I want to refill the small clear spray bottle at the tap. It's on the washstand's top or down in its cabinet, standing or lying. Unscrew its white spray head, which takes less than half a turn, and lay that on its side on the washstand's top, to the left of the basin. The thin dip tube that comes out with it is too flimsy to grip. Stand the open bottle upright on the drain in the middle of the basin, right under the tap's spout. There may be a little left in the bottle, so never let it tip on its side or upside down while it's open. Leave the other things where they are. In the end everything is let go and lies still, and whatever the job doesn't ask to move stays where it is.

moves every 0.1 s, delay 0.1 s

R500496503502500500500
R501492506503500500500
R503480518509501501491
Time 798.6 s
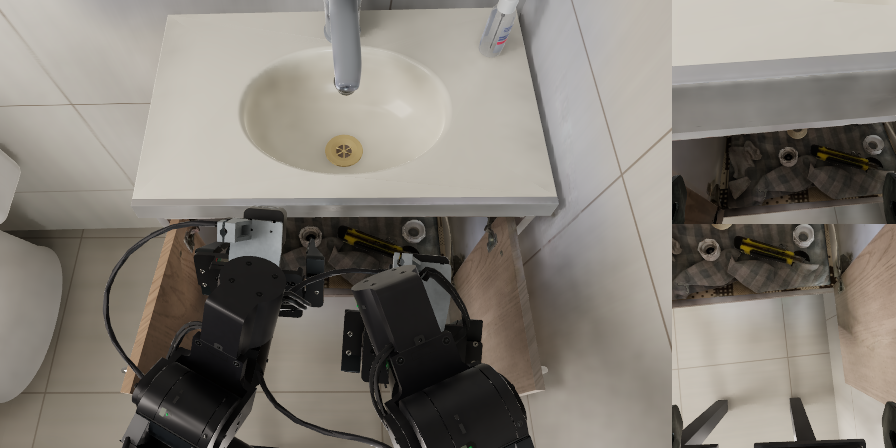C566 R522645280505589546600499491098 L480641307506553585600499494098

R505467528515501501491
R510455543520503501488
R514450550522504500491
R518450556522504499487
R519452557520503498491
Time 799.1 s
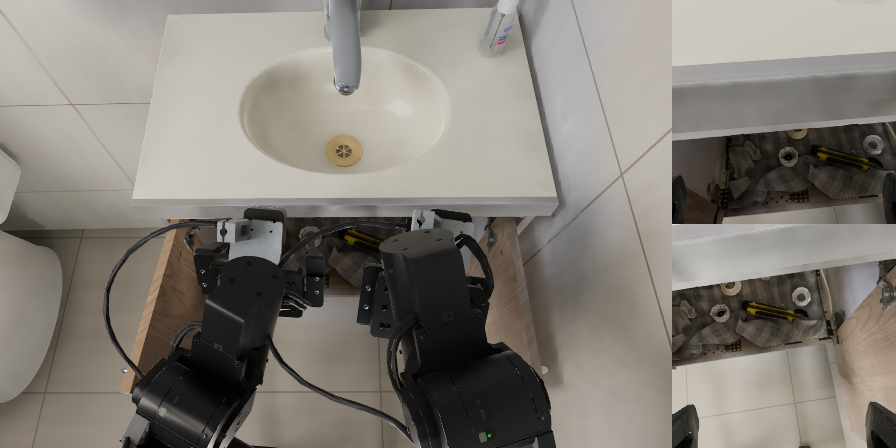C566 R525632295507577564599503486080 L480641307506553585600499494098

R520456559518502497488
R520459561518501496491
R522462562517501496488
R523465562516500496492
R524468563516499496492
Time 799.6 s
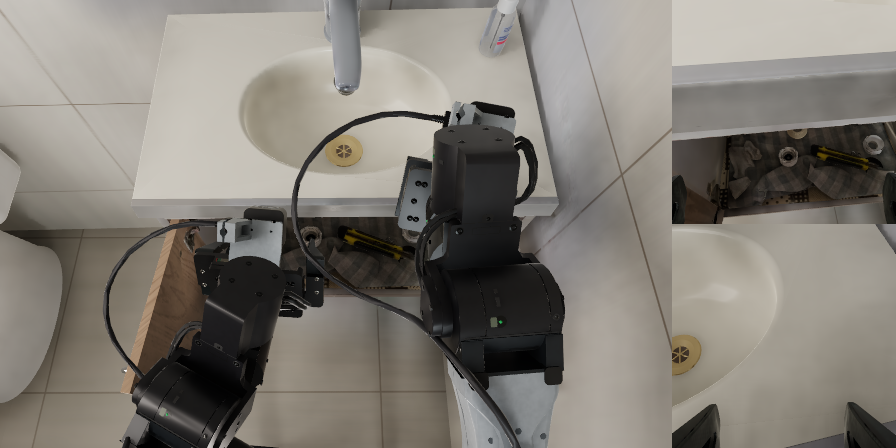C566 R535618323514559579598503480060 L480641307506553585600499494098

R525470563516499496495
R526471563517498495500
R526471563517498495500
R525473554516498495500
R523473547516498496500
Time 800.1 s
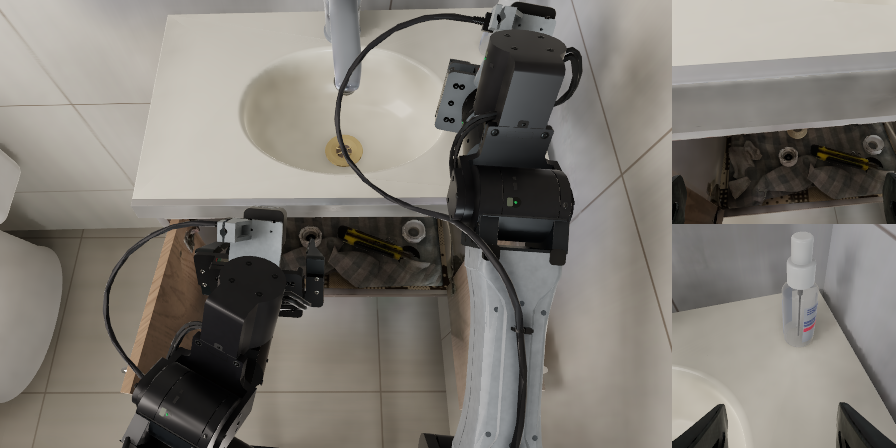C566 R546610352518540590598502479054 L480641307506553585600499494098

R517475530513498497500
R512477518510498497500
R505480508507498498500
R503482503506499499500
R502485501505499499500
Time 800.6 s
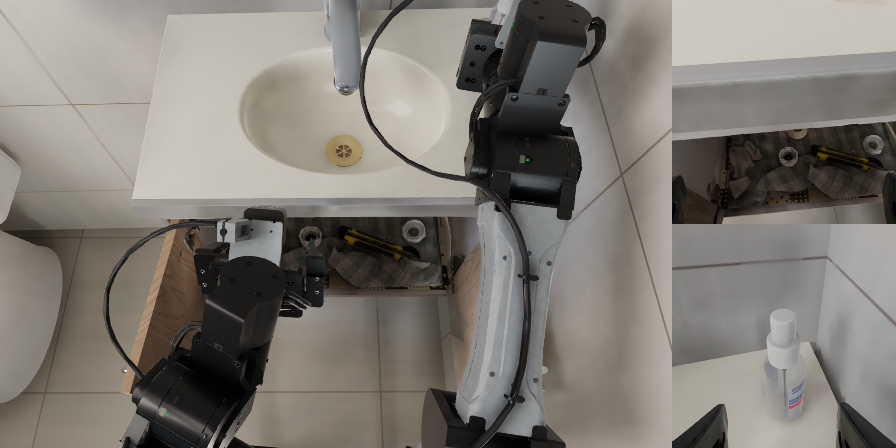C566 R552606362519529594598501480054 L480641307506553585600499494098

R502486501505500499500
R502487501504500499500
R502488500504500500500
R502490500503500500500
R501493500
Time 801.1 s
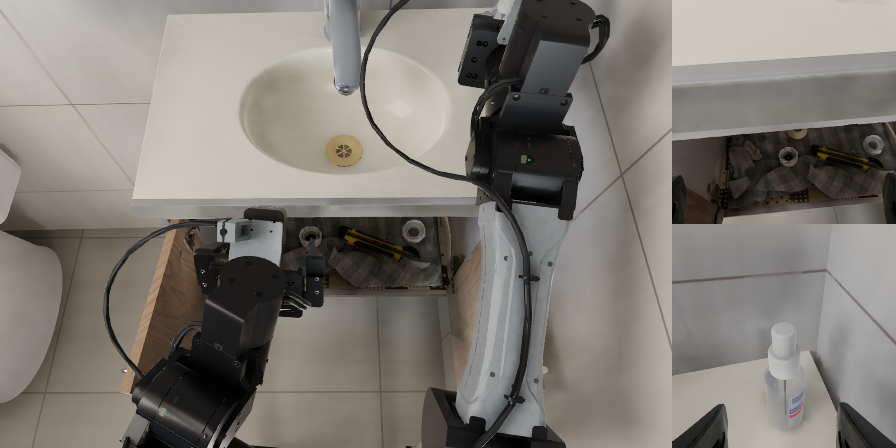C566 R552604363519527595598501480054 L480641307506553585600499494098

R500495501
hold
R500502501
R500502501
hold
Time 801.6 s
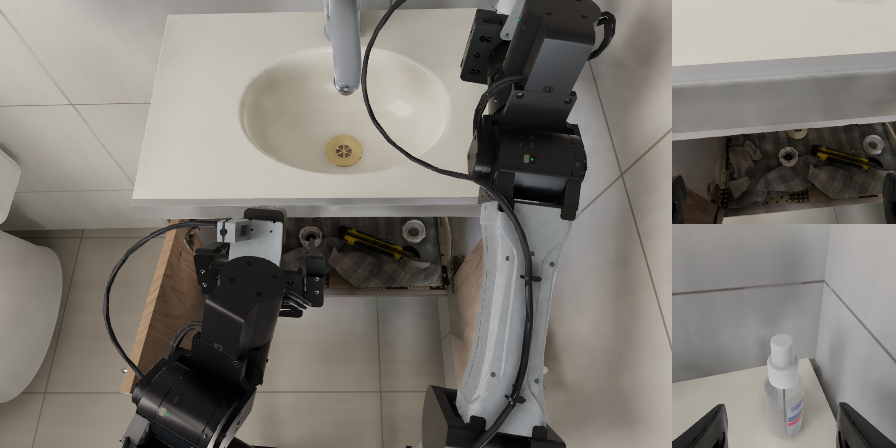C566 R553602363519525595598501480054 L480641307506553585600499494098

hold
R501502503
R501504506
R503507515500500500494
R504509522501500499494
R505509527502500499492
R506509527501500499495
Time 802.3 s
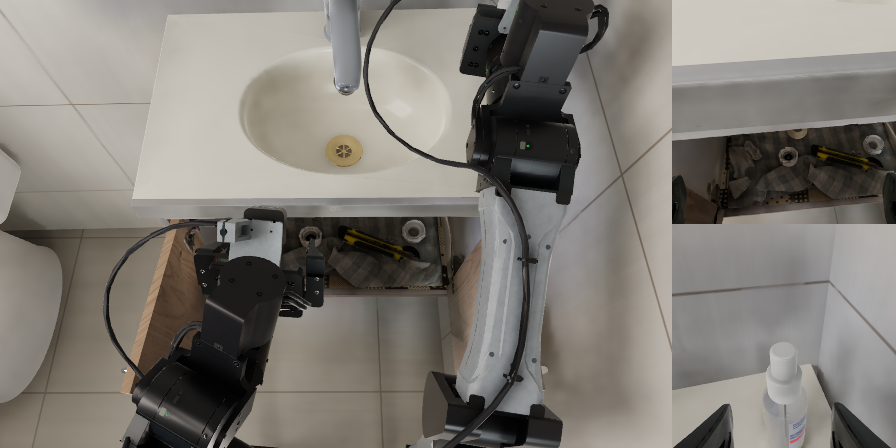C566 R553605368519525595598501481047 L480641307506553585600499494098

R505506523501500499492
R505503519502500499494
R503502512
R502501507500500499500
R501500503
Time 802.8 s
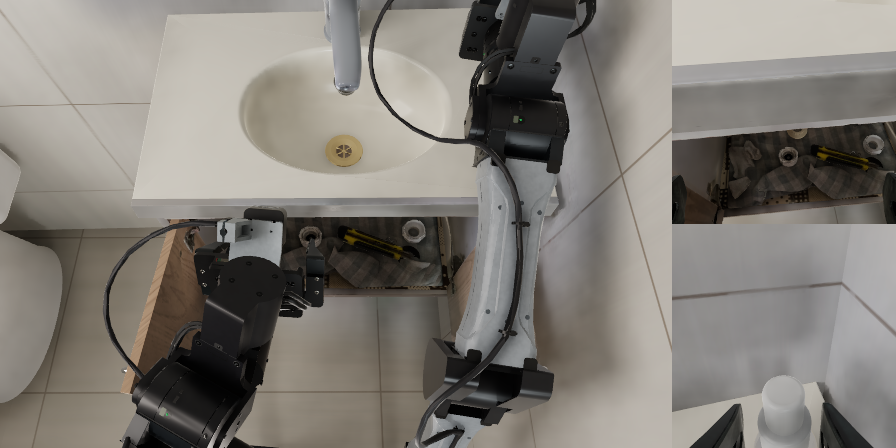C566 R555609377519524595598501480038 L480641307506553585600499494098

hold
R500501499499500500489
R500502499499500500489
R501502500499500500495
hold
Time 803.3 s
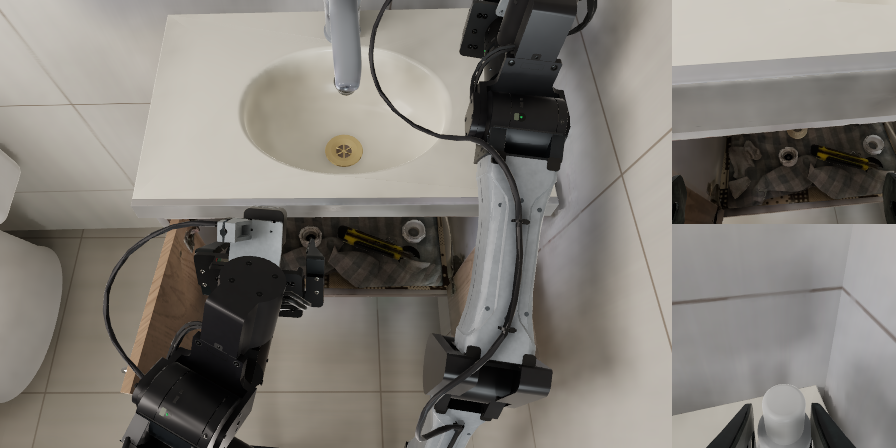C566 R555608378519524595598501480028 L480641307506553585600499494098

hold
hold
R499500500500499500482
R499500500500500500482
R500500500500500500489
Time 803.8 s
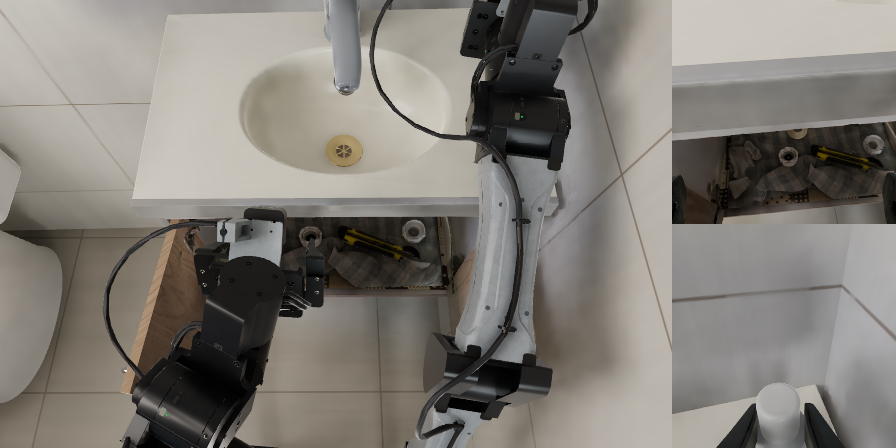C566 R556609378519524595598501481022 L480641307506553585600499494098

R500500500500500500489
R500500500500500500489
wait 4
R499496500501500500490
R499492499503500499490
R499484498505500499490 L502496499501502499500
R498477496507499499490 L505493498501504498500
R494474488507498500490 L513482495503510495494
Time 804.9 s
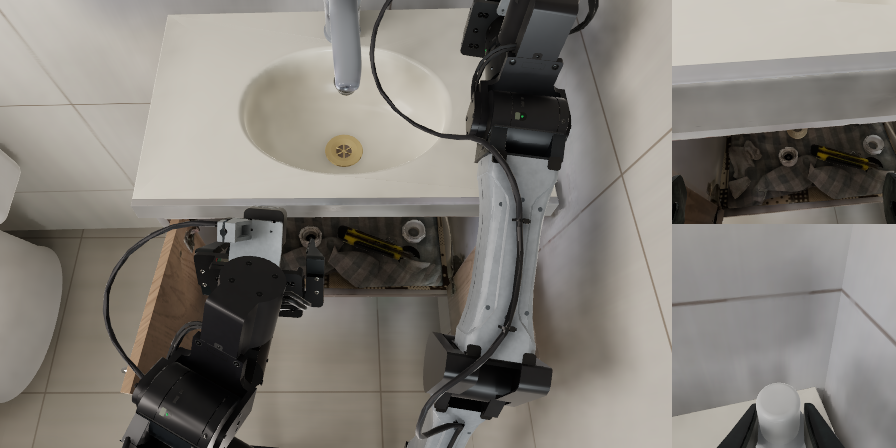C566 R556608378519523596598501481022 L480641307506553585600499493098

R490472481507496501490 L521471492505516492494
R485474469504494502490 L531458490508523489490
R481473457502492504490 L537451489509529487492
R479474449501491505490 L544452493509533487489
R479478447499490506490 L550454497509535487493
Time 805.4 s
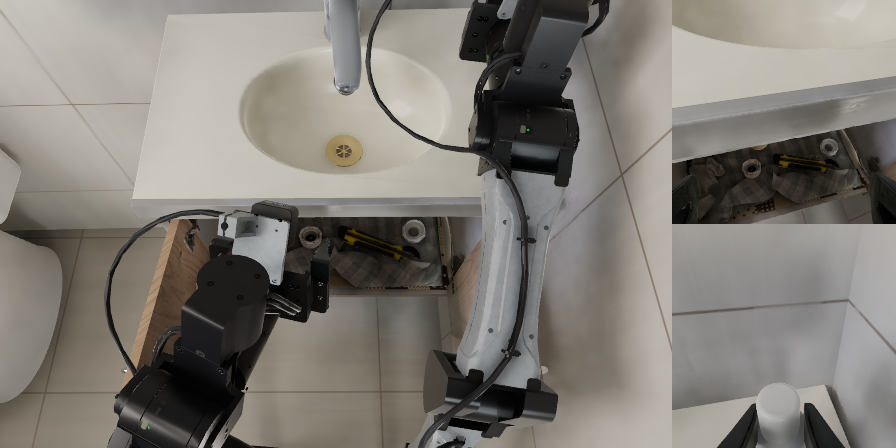C566 R552603371512522597599503487022 L488632305529547584596489473084

R479484449498489507490 L554461503509537488490
R479488451497489507490 L554469508507538489493
R479492452497488507490 L551474511507538490490
R479492452497488508490 L550475512508539489493
R480493452497488508490 L545475510510539489493
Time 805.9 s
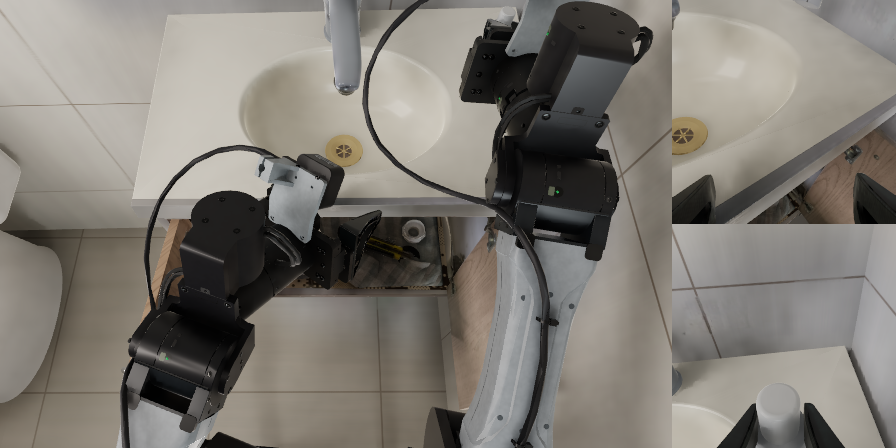C566 R545598352498528596600509499022 L507622313566534567574478437068

R479494453497488508490 L540477509510539489500
R480496455497488508490 L533480506511539489500
R480498457496488509490 L527480503512538489500
R483501462497490508490 L519480497512534490500
R485502468497491507490 L512480494512531491500
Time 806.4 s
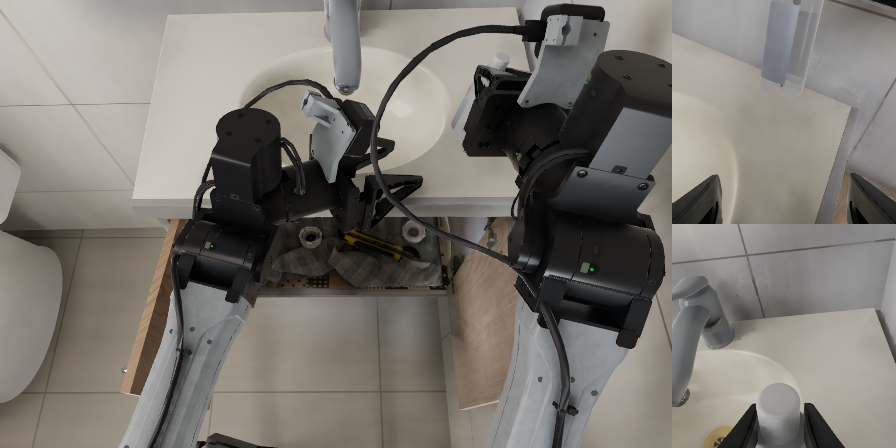C566 R540597335484533593598517511022 L521619323592517535538476411063

R489503476497494506490 L506481491510523494500
R492502483498496505490 L502484490508517496500
R494502489499497503490 L499485491507511497500
R495502491 L498486493507507498500
R496501492 L498489496506504499500
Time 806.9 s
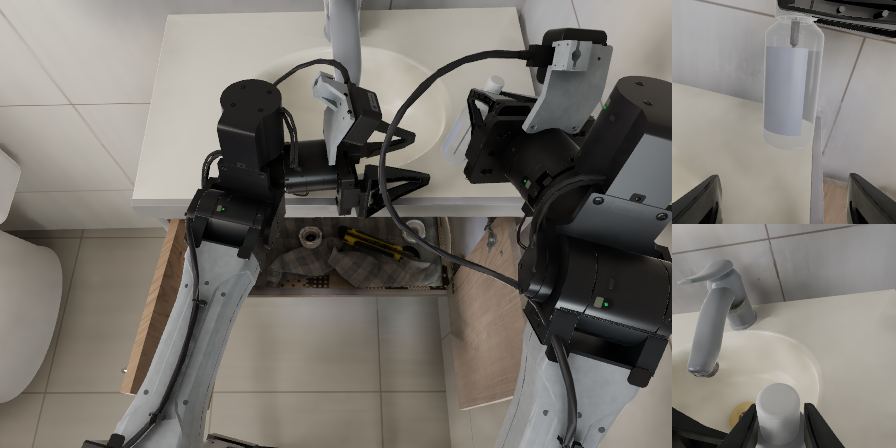C566 R538597329477534591596523516022 L524616323599509514516480403063

R496502493 L498490497506502499500
R497501493 L498490498505502499500
R497500494 L498492499504501499500
R498499496 L498495500
L499499500
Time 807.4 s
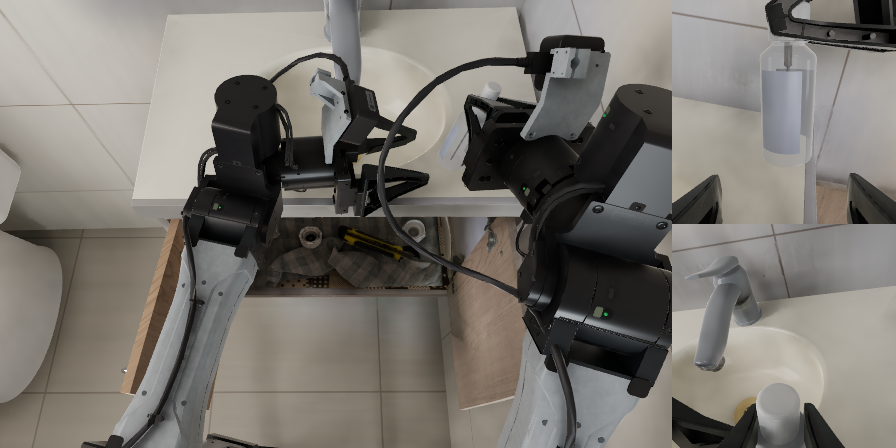C566 R537597327475534591596523517022 L523614322599507512513484402063

hold
R500502501
hold
hold
hold
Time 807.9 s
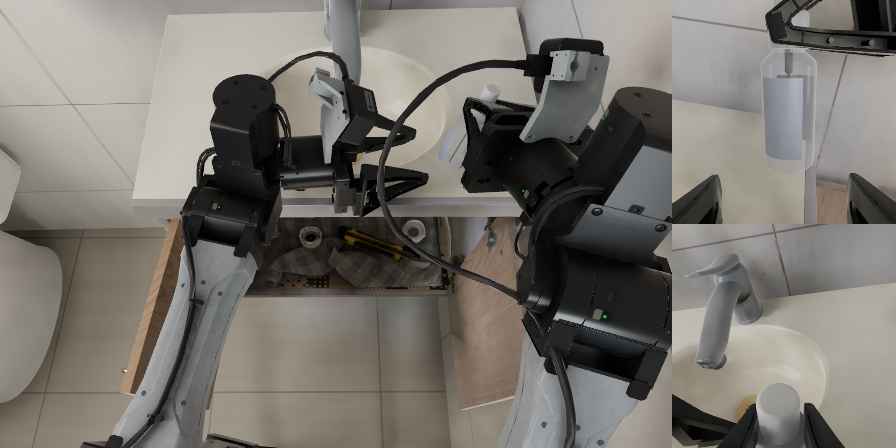C566 R537598327475535590596524517022 L523614322599507512513485402063

hold
L503500502
L505499504499498500500
L516498504500498500492
L526497504500498500492
L531497503499499500490
L531499503498499501493
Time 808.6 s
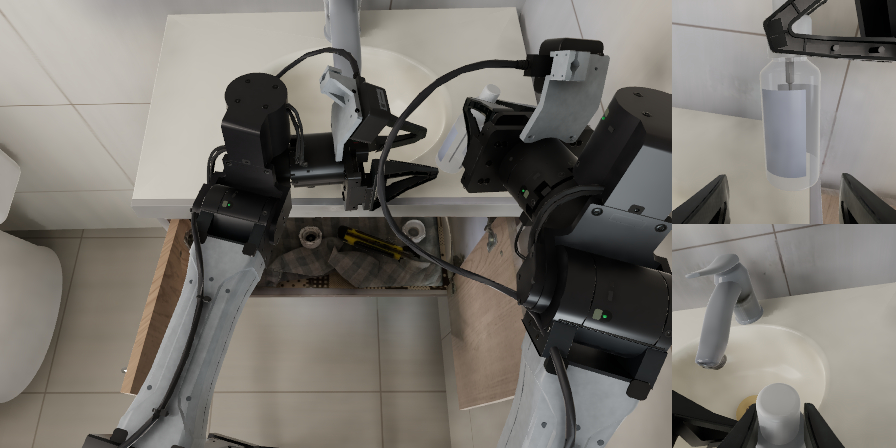C566 R537598327475535590596524517022 L527613322599506512512487402054

L523500503498498501495
L518500502
L511500501498498500500
L507500501
L505500501497499500490
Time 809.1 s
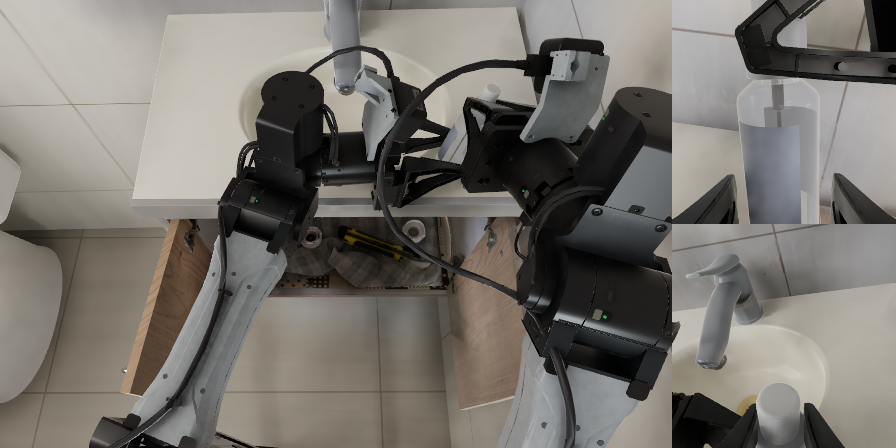C566 R537598327475535590596524517021 L534613322599507511512488401048

L505501501497499500490
L505501501497499500495
L505501501
L504500501
L502500501
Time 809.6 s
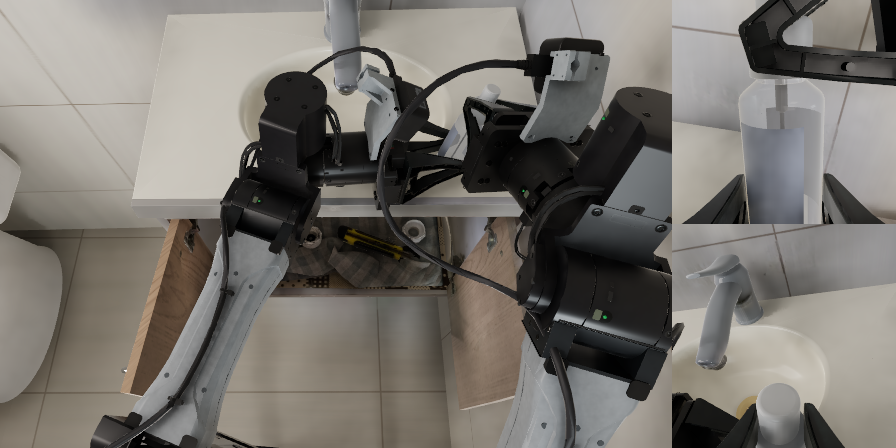C566 R537598327475534591596524517021 L535613323599507511512486402038

L501499500500499500482
L501499499500500500482
L500500500500500500488
L500500500501500500489
L500500500501500500489
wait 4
R500500500500500500517
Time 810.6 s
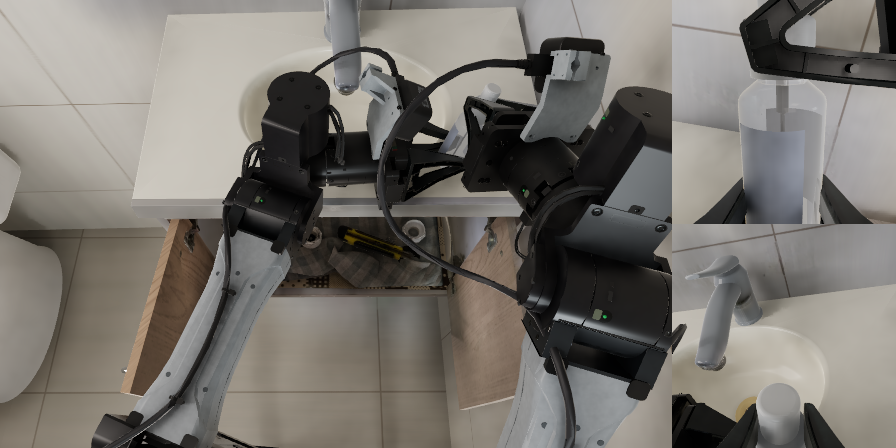C566 R537597327475534591596524517021 L535613323599507511512485402031

R500500500500500500517
R500500500500500500512
hold
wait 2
R500499500500500500506
R500498499501500500506
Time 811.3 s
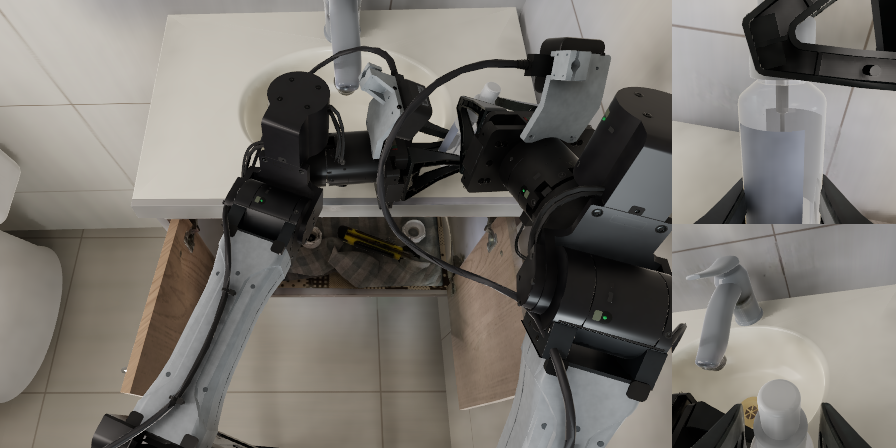C566 R537597327475534591596524517039 L535613323599507512513485402031

R500494492502499500507
R500489484
R502487469501500502500 L497501495
R503485458500502503500 L494501489
R500485446499507509500 L485503476
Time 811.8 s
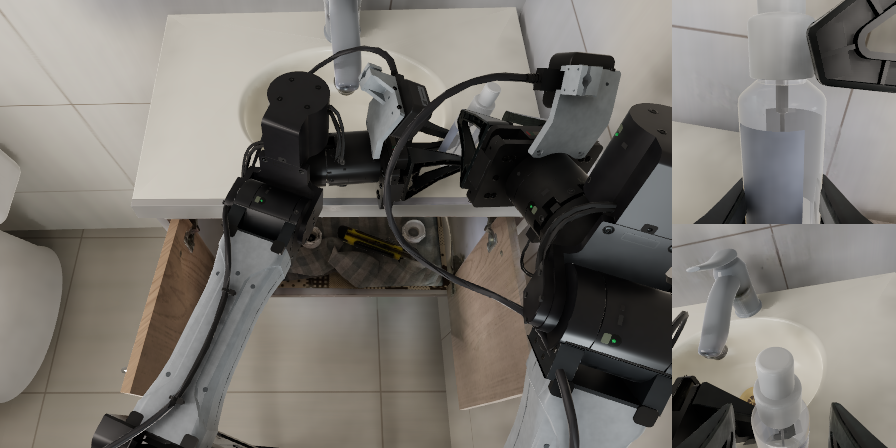C566 R538598321476537590595527514047 L535613323599507512513486402031

R495488438498511514500 L475501463502500499490
R491500436494516521500 L468500453506500498490
R489515440489519527500 L464504451508500497490
R492529453485522531500 L468520456508501498490
R497536463483524531500 L473534463507501500490
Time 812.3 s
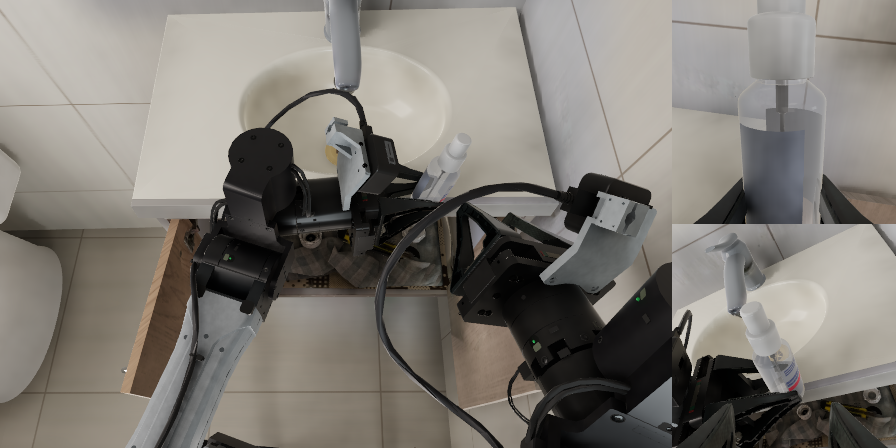C566 R533597293483539591589546496047 L526616309599504514514491401031

R500543474480525531500 L480548472506502502490
R501547481479525531500 L484555478507502502490
R501549489478524530500 L488562484509502502490
R502551494477524529500 L490567488509502503490
R500553502475523528500 L492570493508502504490
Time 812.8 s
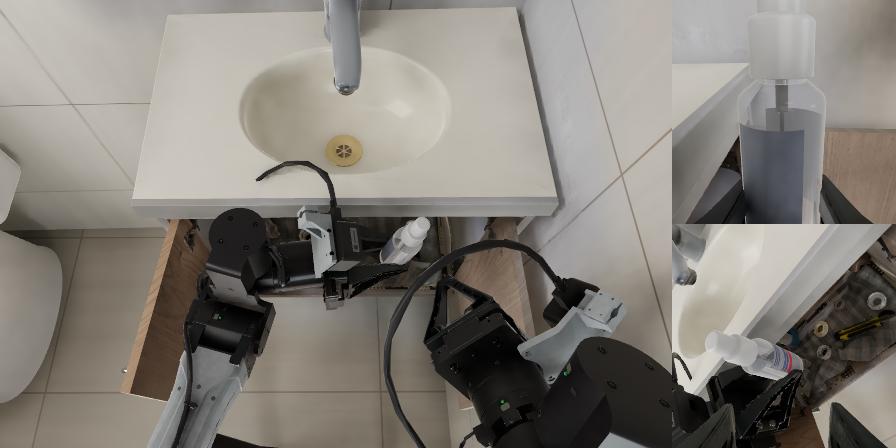C566 R530614282488557582560570460047 L520636300599504514514503401031

R499554507474523527500 L493571496508502504490
R496556510473523525505 L493573498507501504490
R495558513472523524505 L493576498505501504490
R493560515470523522500 L493572496504501504490
R491559516470523520500 L492569495503501504490
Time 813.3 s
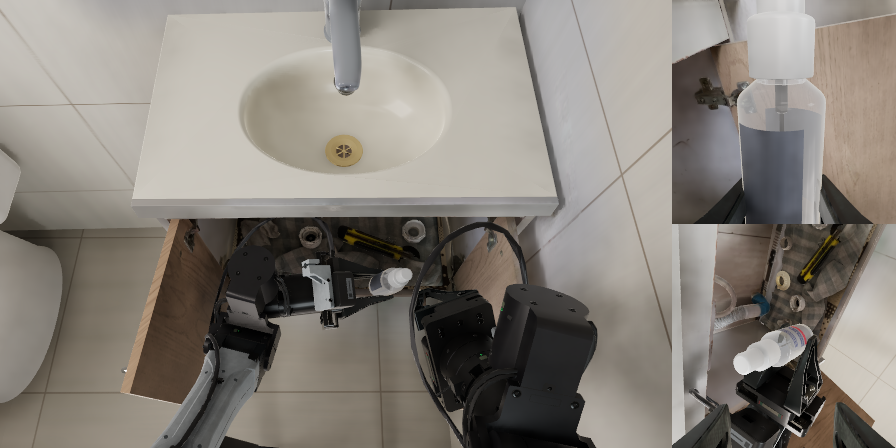C566 R526636283482577561523564426051 L518664299599506514512517402031

R489558514471523518500 L491565492503501504490
R488557510471523517500 L490561491502500503490
R488550507474521514500 L490550490502500502490
R487543505477519512500 L490541490501500502490
R490529504484514509500 L492526492501500501490
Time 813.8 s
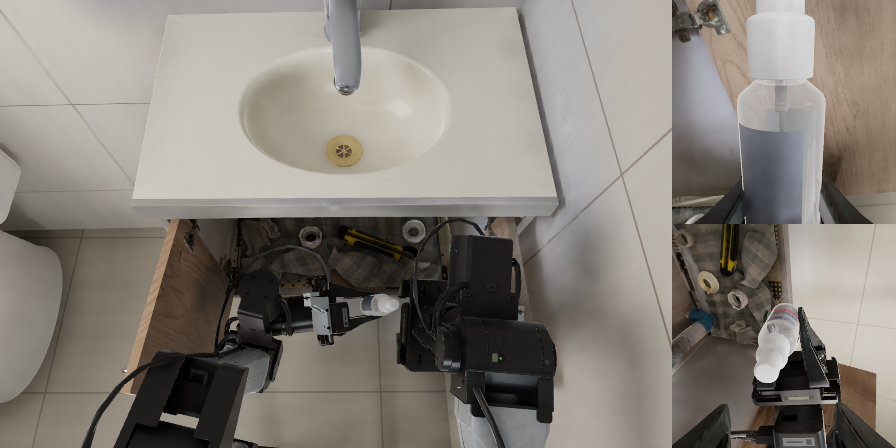C566 R522659288475591533490532406051 L516688298598509515513525404031

R492518502490510506500 L493516493501500501490
R494509503494506504500 L494509493
R495507502496503503500 L495505494
R496506502497501502500 L496504494
R496505502497500502500 L496504494
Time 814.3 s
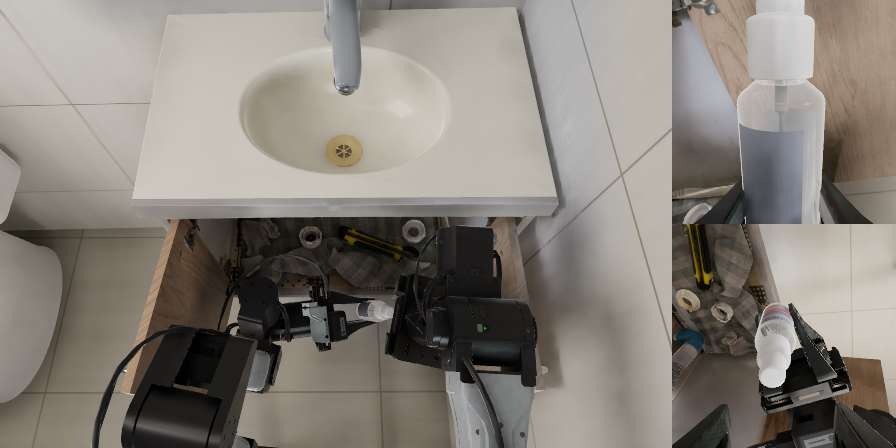C566 R520664288473593527478521405051 L515692298598509516513529405031

R496504502 L496504494
R496504502 L497503495
R497503501 L498502496
R498502501 L499501498
hold
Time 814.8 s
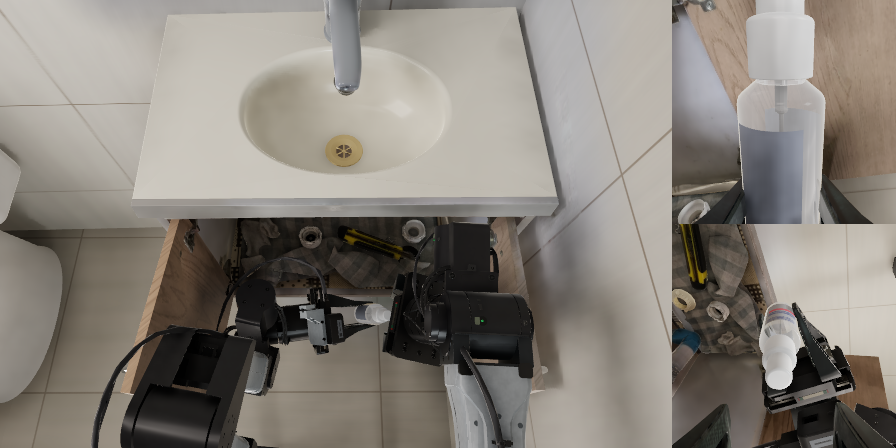C566 R520664289472593525477519404051 L514693297598509516513527405031

hold
hold
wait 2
R500506498499499500500
R499512497498499499500
R497521500499497499493
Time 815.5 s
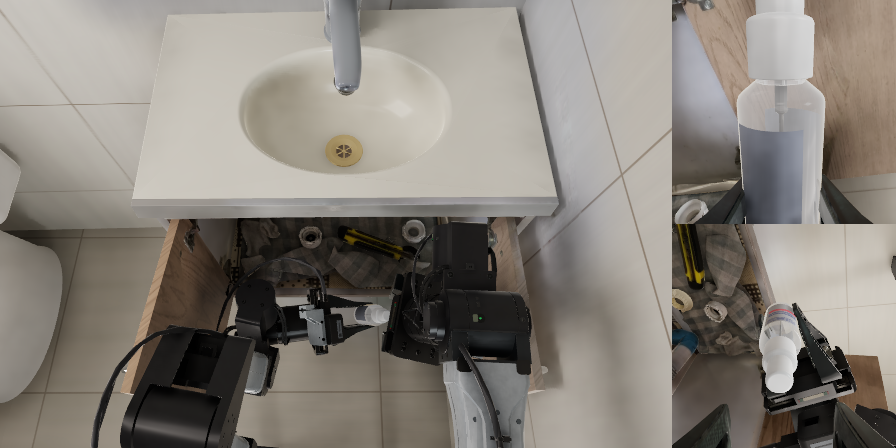C566 R519666289472593524478518404051 L514693296598509515512527404031

R495526504501495499493
R495525505502496499490
R495520505502496499493
R496511505503497499495
R497506504503498499500
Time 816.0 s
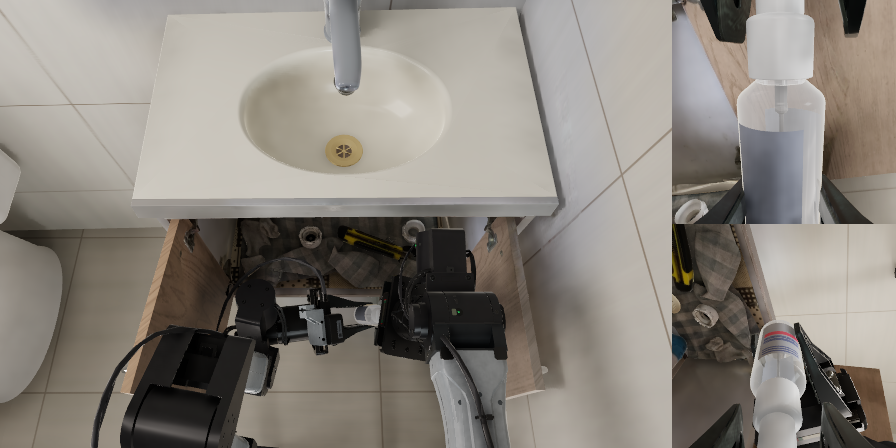C566 R517676291471593524482519404038 L514693296598510515512527404031

R499502502
hold
R501499500501500499490
R501499500501500499490
R502499500
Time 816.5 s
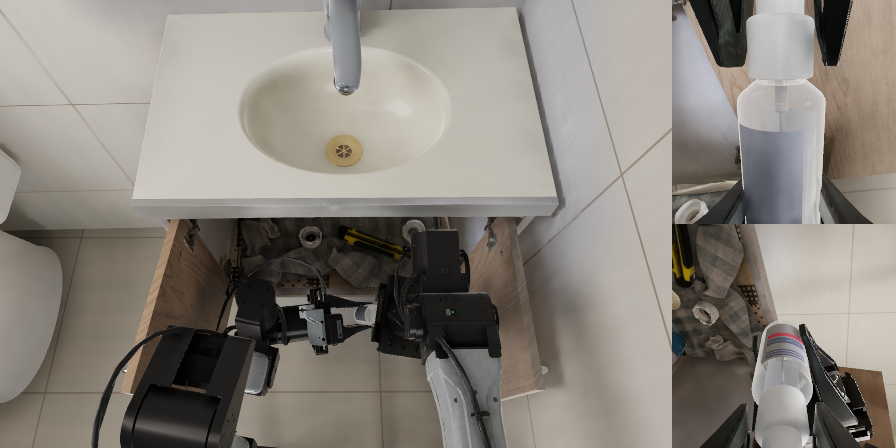C566 R516678292470592525483520404030 L514693296598510515512527404031

R502499499
R502499500
R502498500
R501498500500500499482
R501498500500500499482
R501498500501500499489
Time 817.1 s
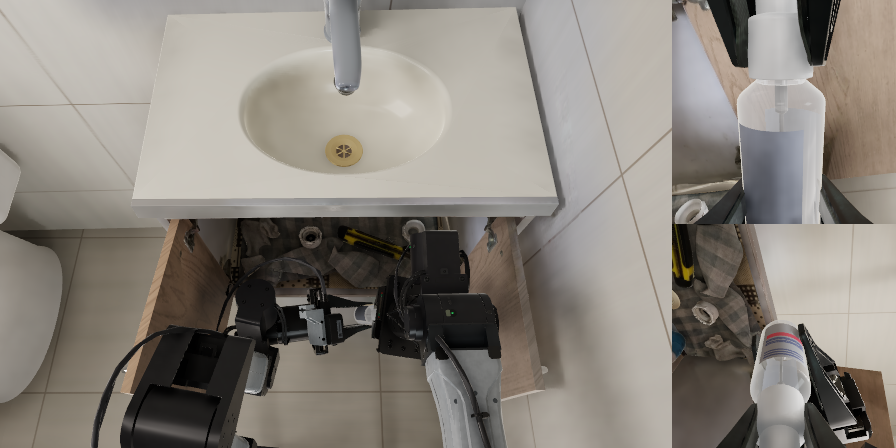C566 R516678292470592525483520404022 L514693296598510515512526404031

R501498500501500499489
R501499500500500499489
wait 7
R501498501
R501498501
R501498502
R501498502
R501498502
R501498502
R501498502
R501499502508479494490
R501499502514458489490
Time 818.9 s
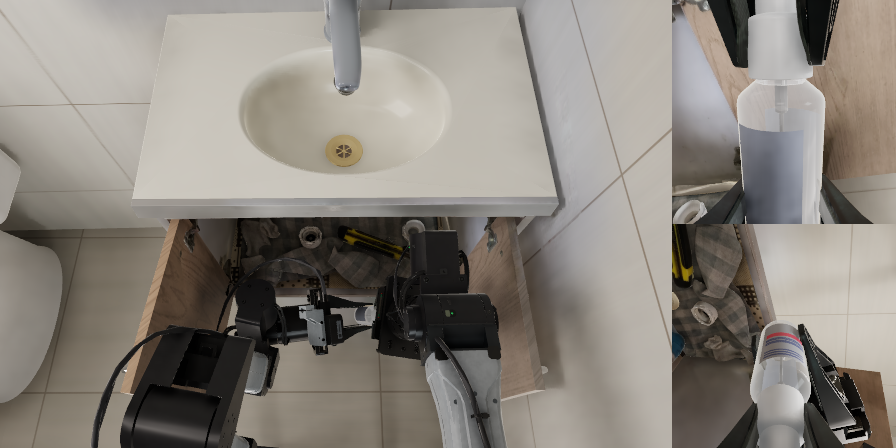C566 R516677292470592524485521403021 L514693296598509515512526404031

R501499501520440484490
R500499501523430481490
R500499502524426480490
R500499502525424480490
R500499502525424480490
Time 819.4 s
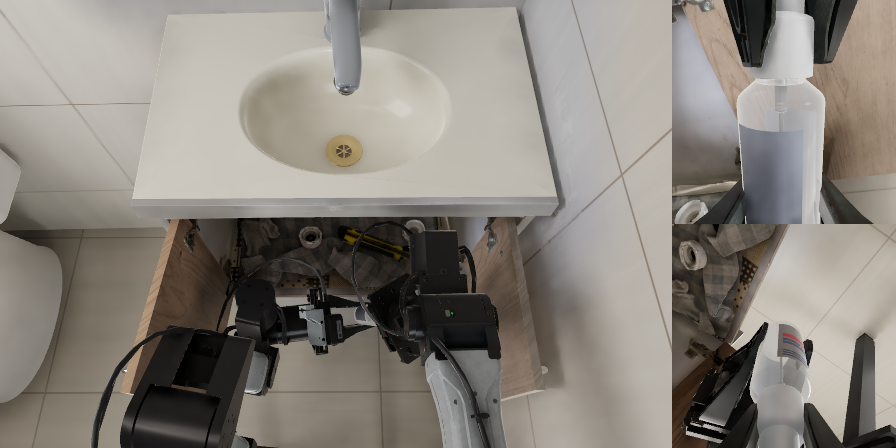C566 R516678291471593524554537424021 L514693296598509515512527404031

R500499502526423480490
R500499502526423480490
R499500502525423480490
R498500501525423481490
R497500501524422481490 L501499498
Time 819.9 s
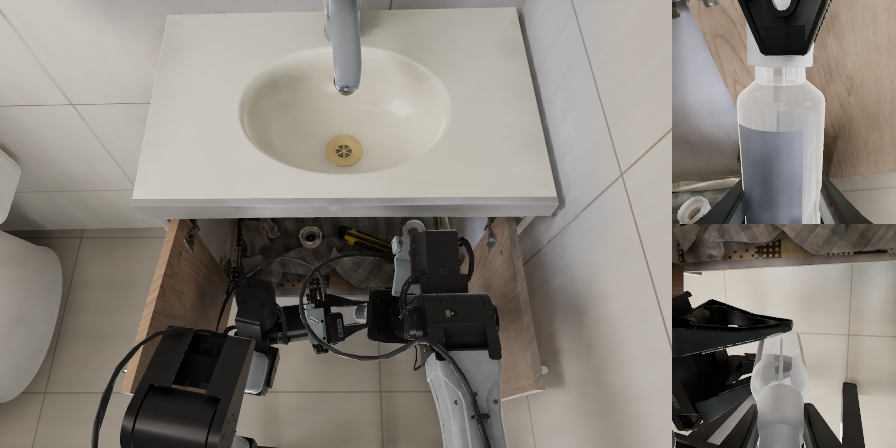C566 R518677292472593524596527510021 L514693297598510517514526405031

R497501500524422481490 L501499497
R497501500524422482490 L501499497
R496501500524422482490 L501499497
R496501500523422482490 L501499498
R497497499517444488490 L501499498
